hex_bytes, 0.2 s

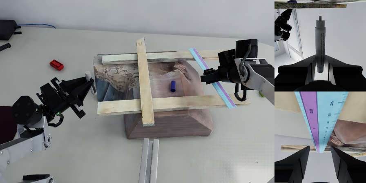R 271 581 541, -21 70 68, -96 0 -29, 49. L -148 496 432, 75 -19 63, -64 -1 77, 16. Camera 777, 0 79 62, 100 0 0

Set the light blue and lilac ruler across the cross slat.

81F7FF8268057EB7F9BF1800800800800800800FFF
